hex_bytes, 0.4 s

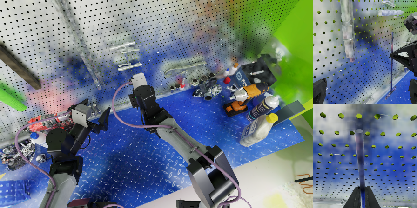R -77 669 411, -34 40 85, 92 -3 38, 5. L -216 612 290, 37 6 93, 93 -1 -37, 89. Camera 892, 1 90 44, 100 -1 0

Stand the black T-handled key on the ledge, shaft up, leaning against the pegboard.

81E7D484B80B803805FFF800800800800800800006
